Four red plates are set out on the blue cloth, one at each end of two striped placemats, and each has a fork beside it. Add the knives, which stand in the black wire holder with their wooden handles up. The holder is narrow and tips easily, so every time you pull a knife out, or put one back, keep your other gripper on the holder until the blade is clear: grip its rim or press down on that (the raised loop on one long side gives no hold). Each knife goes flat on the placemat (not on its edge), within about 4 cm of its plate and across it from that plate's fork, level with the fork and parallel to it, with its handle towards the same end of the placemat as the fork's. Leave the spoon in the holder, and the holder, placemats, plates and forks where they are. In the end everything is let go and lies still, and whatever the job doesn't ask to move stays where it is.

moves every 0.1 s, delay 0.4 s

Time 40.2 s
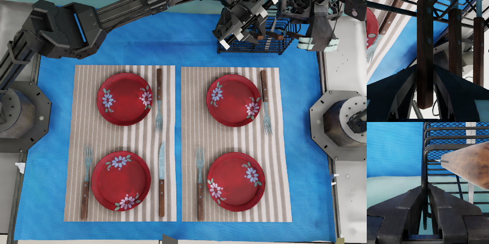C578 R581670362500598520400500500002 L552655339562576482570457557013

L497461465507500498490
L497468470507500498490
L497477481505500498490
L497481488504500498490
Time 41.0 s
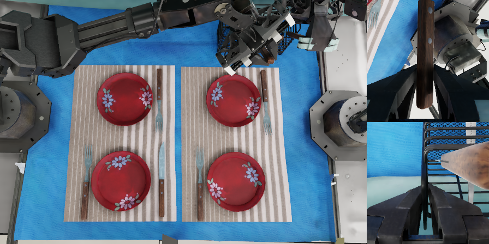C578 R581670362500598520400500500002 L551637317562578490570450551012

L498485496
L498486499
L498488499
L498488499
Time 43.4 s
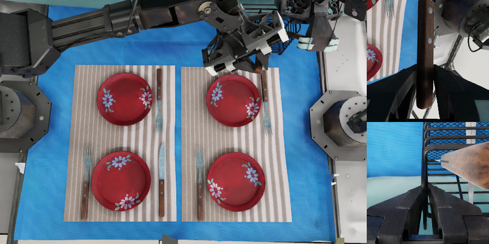C578 R581670362500598520400500500002 L543630309560578484579443520012

R500501500500500500527 L472512493506520501490
R500500500500500500527 L473513494506520501490
R499500500500500500519 L473514495505520500490
L473515496505520500490
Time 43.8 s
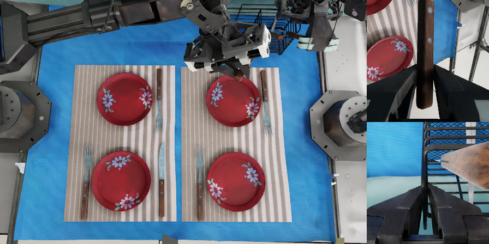C578 R581670362500598520400500500002 L533630305555580476581442492012

L472516496504520500490
L471518496504521501490
R500495499 L471519498504521501490
R500490498 L471519498503521500490
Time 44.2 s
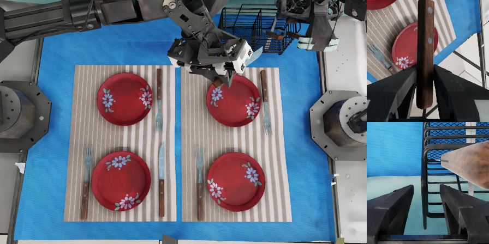C578 R581670362500598521400500500027 L524632301550581469574441466012

R499478496 L470520500503520500490
R499469494 L470521501502520500490
R499465492 L470523501502520500490
R497465491 L470522501502521500490
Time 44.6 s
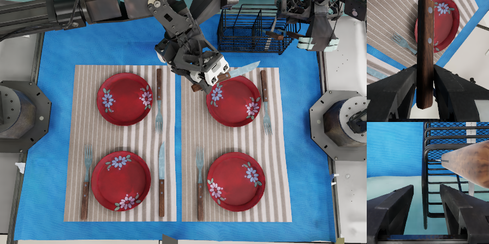C578 R581669362501598520400500501027 L514635299543582462560443444012

R499468492500505502506 L469524502501521499490
R501472493499512503506 L468525502501521499490
R502478495499518503500 L468526504500520499490
R503482497499521503500 L468526504500520499490
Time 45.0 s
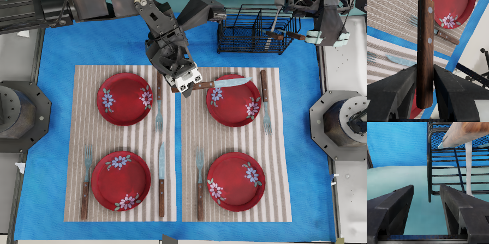C578 R582659360501598521400501502027 L504639299535583457540445427012

R504487498500522503500 L468527505500520500490
R505491498500522504500 L467528505499520500490
R504495498500522504500 L467528506499521499490
R504497499500522503500 L466528508499521499490
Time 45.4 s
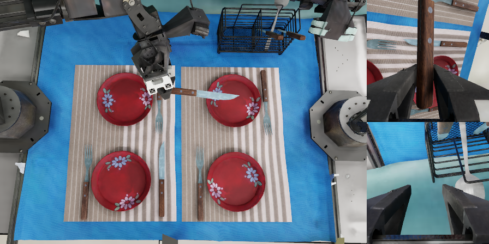C578 R583650358501598520402498519032 L494645300527583452516447417012

R504500499499522503500 L465529509498521499490
R504501499499522503500 L465529509498520499490
R504503500499522503500 L465529509498520499490
R503505499499521503500 L465529509497520499490
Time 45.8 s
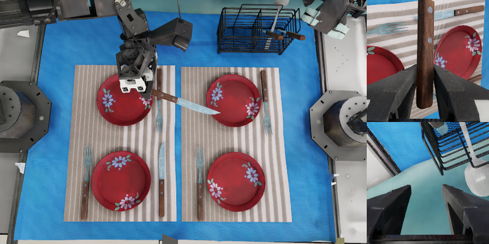C578 R584648357503598519411494545032 L483651302517584448490449415012

R503508498498521503500 L464529510497521499490
R503510497497522502500 L464529512496520498490
R503512496496522502500 L464529512496520499490
R504512495496522501500 L464529512495520499490
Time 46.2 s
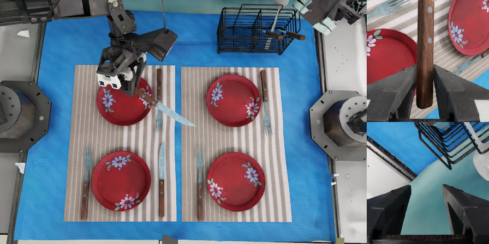C578 R586648357504598517427491568032 L473659306508584446465452420012

R504511495496522501500 L464530512494521500490
R504511494496522501500 L464532513494520501490
R503510494496522502500 L463532513494520501490
R503509495497522502500 L463532513493521501490
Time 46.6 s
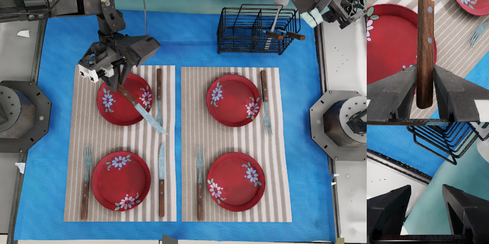C578 R587649357505599515449490585032 L462665311500584446441456432012

R502508495496521501500 L465531513493521500490
R502507495496521501500 L465531513493521500490
R500504495497522502500 L467531512492521501490
R500501496498522502500 L468531511492521501490
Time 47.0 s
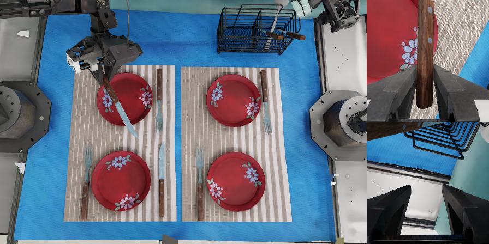C578 R588651355506599511474491596032 L453673317490584446422460452012

R498500496497522502500 L471531509492520501490
R498498497497522502500 L474531507492519501490
R497496498498522502500 L481530501493512503490
R497495498498522502500 L486529496493504505490
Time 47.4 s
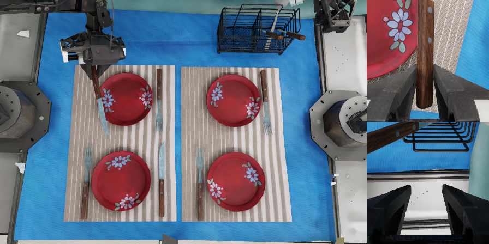C578 R588652354506600507501493600032 L444680324480583449410464476012

R496494498498521502500 L489524493494500505490
R495493497498521503500 L489520493494500505490
R495493497498522503500 L489516492494500505490
R494493497497522502500 L489514492494500505490
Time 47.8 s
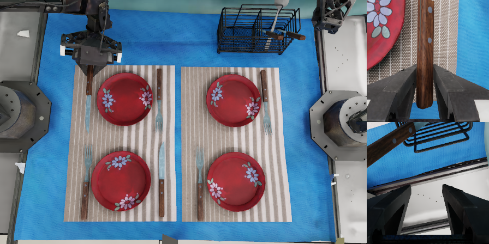C578 R588652352506600503529496596032 L439688328473583451406466495012

R494492497497522502500 L489512492495499505490
R494493496497521502500 L489511492495500505490
R493493496497521502500 L489510492494500505490
R492493496497522502500 L489509491494500505490
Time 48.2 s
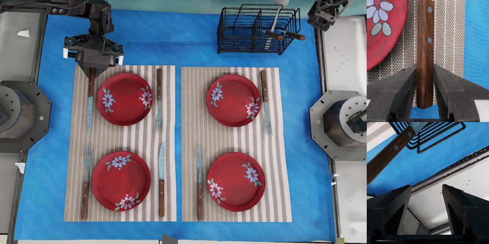C578 R587649350504600499554499584032 L439692328472583451406466496012

R491494497497522502500 L489509491494499505490
R490495496497521502500 L489509491494499505490
R490496496497521502500 L492506493495500503522
R489497496497521501500 L495503495497500502522
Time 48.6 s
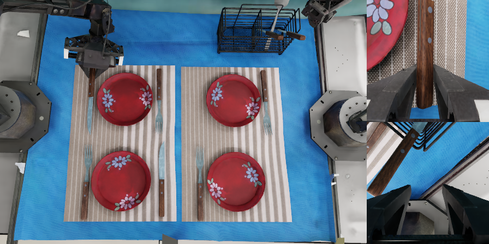C578 R585647349501600495575502566032 L439693328472583452406466496012

R489499497497521501500 L497502498499500501517
R489501498497520501500 L499501499
R489503498496520501500
R490504498496520501500
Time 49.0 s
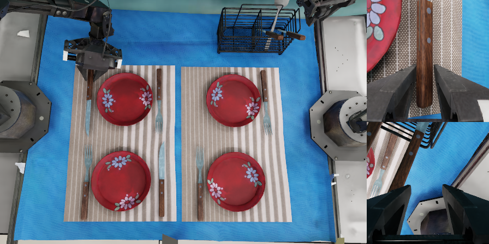C578 R583645347498600492591505542032 L437695327470580448407463497023

R492505497496520501500
R493506497496520502500
R496506497497514501500
R498508495497512501500
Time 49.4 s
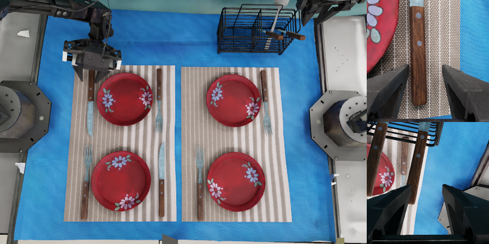C578 R580645346495599489599507515032 L437695326469579448407462498033

R499509494496513500500
R500507495497510500500
R500504498499505500500
R500502499
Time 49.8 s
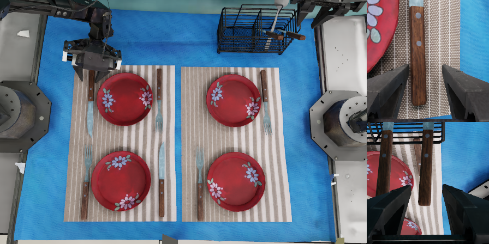C578 R578646345491599487599509493032 L437695326469579448407462498033

R501502498
R501502498
R501502499
R500501500
